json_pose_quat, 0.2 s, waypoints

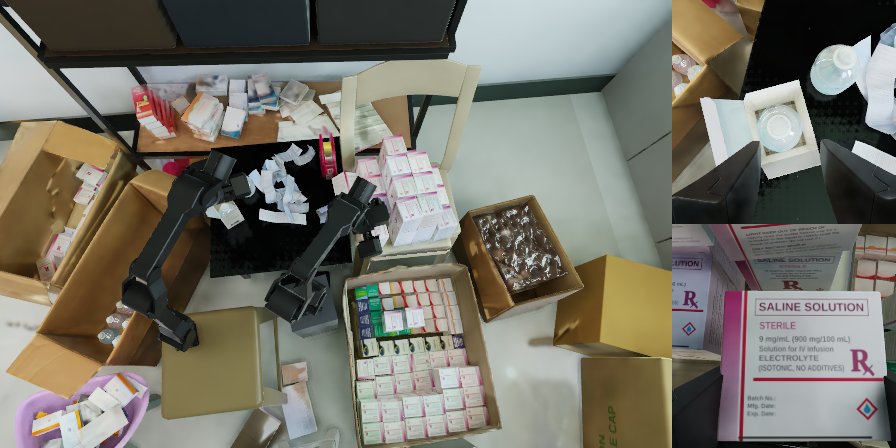R 139 -417 512, -5 -44 -89, -100 5 3, 60. L 315 -23 630, 41 5 -91, 8 -100 -2, 29. Camera -170 -222 1656, 30 -8 -95, -27 -96 0
{"right": {"position": [0.139, -0.417, 0.512], "rotation": [0.178, 0.673, -0.703, 0.145], "gripper": 0.060}, "left": {"position": [0.315, -0.023, 0.630], "rotation": [0.017, -0.977, -0.035, -0.209], "gripper": 0.029}}

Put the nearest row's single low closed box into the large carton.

{"right": {"position": [0.139, -0.414, 0.520], "rotation": [0.174, 0.670, -0.705, 0.154], "gripper": 0.057}, "left": {"rotation": [0.017, -0.977, -0.034, -0.210], "gripper": 0.028}}
